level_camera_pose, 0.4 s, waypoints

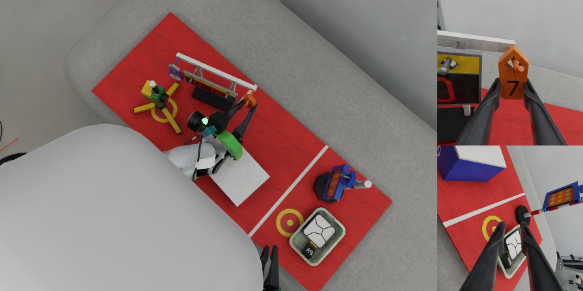R 97 668 -103, 27 38 88, 65 -75 13, 18. L 60 675 189, 61 6 79, 78 -21 -58, 23. Camera 795, 0 99 15, 100 0 0
R524667224527538588565425513018 L515669297561506579578479442023

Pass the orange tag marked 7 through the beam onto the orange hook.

R524667224527538588565425513019 L515669297561506579578479442038
